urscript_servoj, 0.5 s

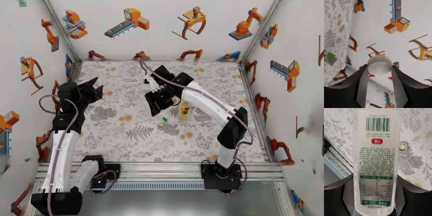R joints 47 104 104 -64 -14 11, 243 19 198, 11 47 -88, 66 -70 -29, 54. L joints 2 49 54 -29 -1 -109, 317 285 310, 92 3 -40, 36 37 86, 39. Camera -167 5 945, 50 -1 -87, 0 -100 1
servoj([0.8230, 1.8178, 1.8076, -1.1141, -0.2410, 0.1867]) # right
rq_move(112) # right
servoj([0.0348, 0.8506, 0.9485, -0.5060, -0.0096, -1.8963]) # left
rq_move(152) # left

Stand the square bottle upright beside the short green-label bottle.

servoj([0.6977, 1.7393, 1.7956, -1.0763, 0.0542, 0.9760]) # right
rq_move(122) # right
servoj([-0.3558, 0.7951, 0.8649, -0.4496, 0.1163, -1.8917]) # left
rq_move(160) # left
